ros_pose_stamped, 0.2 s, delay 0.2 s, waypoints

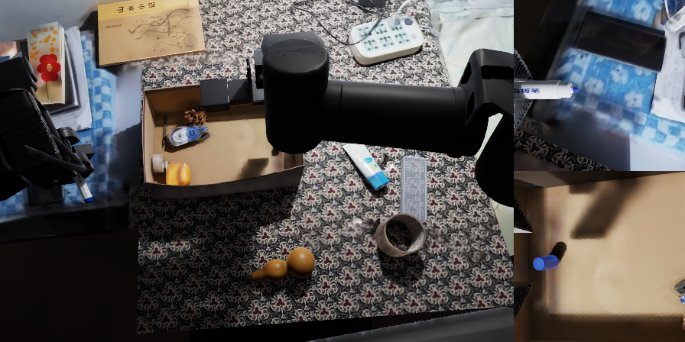R 484 7 108, 5 -3 -100, 100 0 5, 43. L 389 363 187, 15 19 -97, 41 -91 -12, 15. Camera 156 72 842, 31 -2 -95, -7 -100 0
right_pose: {position: {x: 0.4842, y: 0.0066, z: 0.1084}, orientation: {x: 0.707, y: 0.707, z: 0.006, w: 0.028}}
right_gripper: {position: 0.0425}
left_pose: {position: {x: 0.3891, y: 0.3629, z: 0.1874}, orientation: {x: -0.972, y: -0.202, z: -0.093, w: 0.080}}
left_gripper: {position: 0.0152}

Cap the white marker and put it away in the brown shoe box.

right_pose: {position: {x: 0.4845, y: 0.0048, z: 0.1007}, orientation: {x: 0.705, y: 0.708, z: 0.005, w: 0.029}}
right_gripper: {position: 0.0435}
left_pose: {position: {x: 0.3892, y: 0.3631, z: 0.1879}, orientation: {x: -0.972, y: -0.202, z: -0.093, w: 0.080}}
left_gripper: {position: 0.0000}
